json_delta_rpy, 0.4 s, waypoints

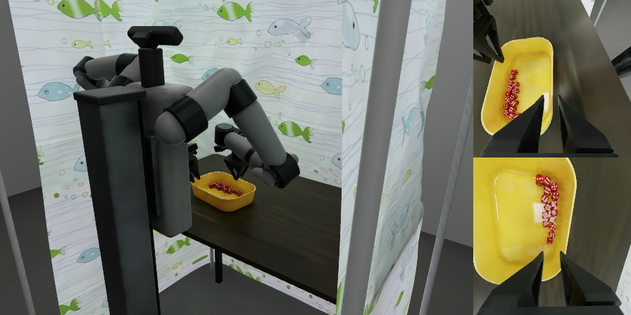R 363 25 92, 18 19 -97, 98 -3 18, 27. L 244 133 92, 3 -69 -72, -98 12 -15, 24. Camera -593 -760 616, 72 60 -34, 64 -77 0

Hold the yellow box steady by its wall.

{"right": {"position": {"x": 5.4, "y": 4.1, "z": -0.6}, "rotation": {"roll": 0.3, "pitch": -1.0, "yaw": -2.6}}, "left": {"position": {"x": 1.7, "y": 1.9, "z": -3.5}, "rotation": {"roll": 0.1, "pitch": -0.9, "yaw": -0.1}, "grip": 0.27}}
